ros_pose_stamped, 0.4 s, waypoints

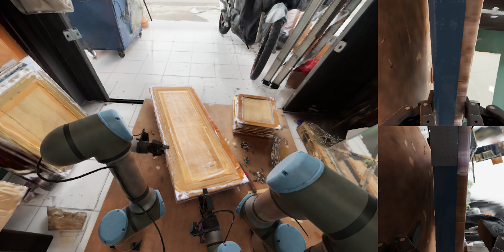R 184 -13 132, 96 27 -9, 13 -15 98, 87. L 416 202 134, 3 -99 -10, 12 -10 99, 42. Camera -60 40 954, 63 4 -77, 7 -100 0
right_pose: {position: {x: 0.1838, y: -0.0132, z: 0.1325}, orientation: {x: 0.497, y: 0.545, z: 0.573, w: 0.358}}
right_gripper: {position: 0.0871}
left_pose: {position: {x: 0.4159, y: 0.2018, z: 0.1342}, orientation: {x: 0.741, y: 0.054, z: -0.027, w: 0.669}}
left_gripper: {position: 0.0421}

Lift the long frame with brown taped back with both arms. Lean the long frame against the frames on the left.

right_pose: {position: {x: 0.1855, y: -0.0128, z: 0.1324}, orientation: {x: 0.497, y: 0.545, z: 0.573, w: 0.358}}
right_gripper: {position: 0.0876}
left_pose: {position: {x: 0.4157, y: 0.2016, z: 0.1342}, orientation: {x: 0.740, y: 0.054, z: -0.027, w: 0.669}}
left_gripper: {position: 0.0024}
